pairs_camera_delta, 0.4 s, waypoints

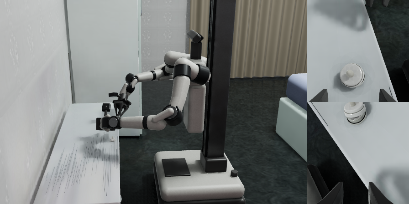R -205 77 2057, -16 87 -47, -83 13 54, 22. L -247 127 1910, 5 12 99, 100 2 -5, 44. Base. Camera 826, 0 -94 -34

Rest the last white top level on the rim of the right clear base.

R: position x=-42 y=+8 z=-72 rotation rx=+14.4 ry=-22.4 rz=-4.8 grip=+1 | L: position x=+0 y=+0 z=+0 grip=+1 | base forward=+0 left=+0 turn_left=+0.0
